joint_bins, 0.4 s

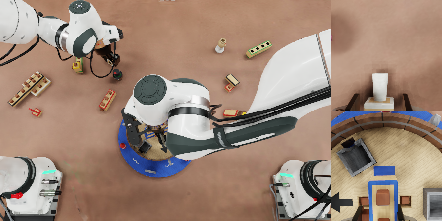R joints 31 23 44 -118 -21 133 -24, 167 35 135, -1 0 -100, 93 36 -1, 43. L joints -24 31 -1 -120 3 155 2, 541 284 14, 5 -3 -100, -48 -88 0, 55. Camera 0 1 849, 32 1 -95, 1 -100 0

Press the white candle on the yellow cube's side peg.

127 128 128 128 128 128 128 10 128 128 128 128 128 128 128 161
